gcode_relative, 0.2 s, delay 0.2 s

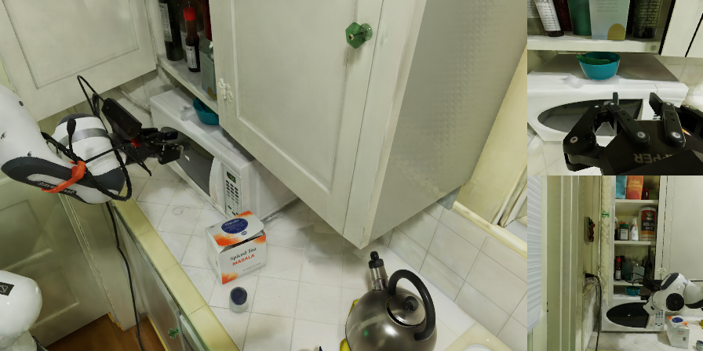R 564 -28 297, 90 -35 -27, -37 -93 -1, 54. Camera -120 -636 944, 67 36 -65, 47 -88 0

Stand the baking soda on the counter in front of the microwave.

G91 G1 X32.0 Y-4.8 Z28.3 A0.1 B-0.2 C2.1 S84.8
